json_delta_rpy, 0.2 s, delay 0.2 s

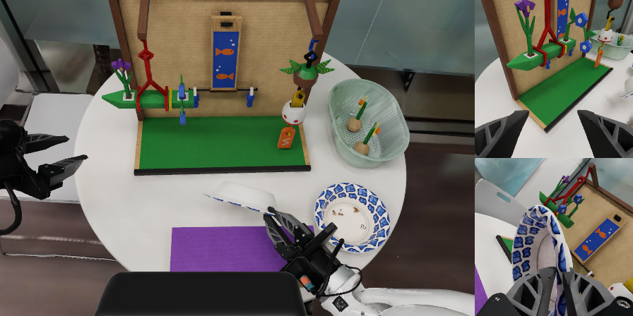R 300 -124 177, 82 57 2, 41 -61 68, 2. L 400 232 254, 64 -61 -47, -69 -72 0, 45. Camera 3 -3 847, 53 -8 -84, -6 -100 6

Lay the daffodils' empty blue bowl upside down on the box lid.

{"right": {"position": {"x": -19.4, "y": -1.7, "z": 6.0}, "rotation": {"roll": -6.2, "pitch": -4.1, "yaw": 2.8}, "grip": 0.00}}
